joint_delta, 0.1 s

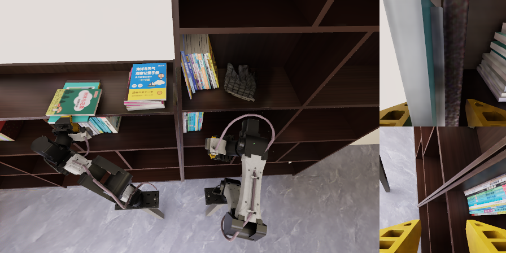R joints -14 50 65 -89 -45 -100, 149 -139 366, 36 64 -68, 92 -11 38, 40. L joints 62 79 46 29 63 93, 299 468 391, 100 -2 -4, -4 -1 -100, 38. Camera -159 -23 1056, 52 -3 -86, -5 -100 1

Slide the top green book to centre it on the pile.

L496504507503493491501
